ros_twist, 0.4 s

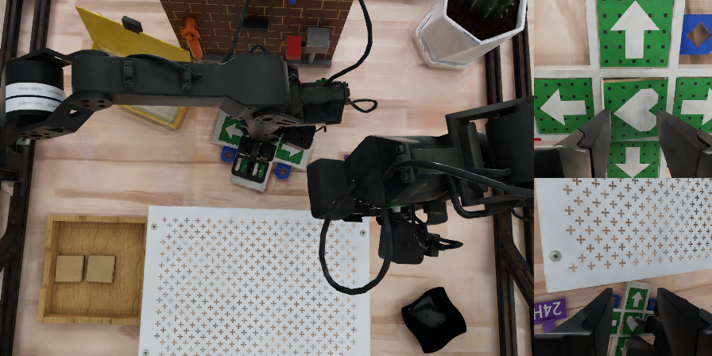R -78 -110 216, -20 44 -88, 1 89 45, 28. L 58 0 39, 1 2 -100, -96 27 0, 28. Camera -116 -12 742, 14 0 -99, 3 -100 0

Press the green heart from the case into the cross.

right_twist: {linear: {x: 0.000, y: 0.000, z: 0.000}, angular: {x: 0.00, y: 0.00, z: 0.00}}
right_gripper: {position: 0.028}
left_twist: {linear: {x: 0.000, y: 0.000, z: -0.018}, angular: {x: 0.00, y: 0.00, z: 0.00}}
left_gripper: {position: 0.028}
